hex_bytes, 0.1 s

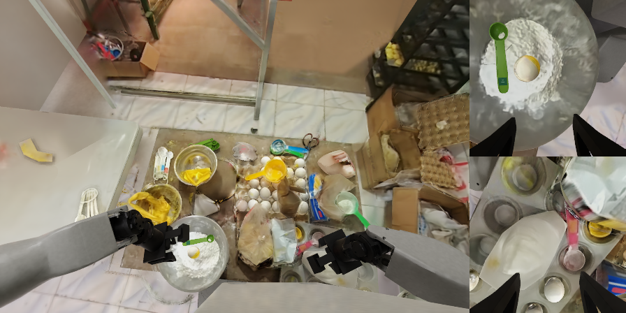R 280 775 37, -15 99 -7, -36 2 93, 53. L -196 774 48, 35 91 -23, 13 -29 -95, 51. Base. Head 0 64. Camera 952, 0 90 43, 100 0 0

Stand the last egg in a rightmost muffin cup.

8998D07EA7E580D7D36558008008008008008006D6800800800800800
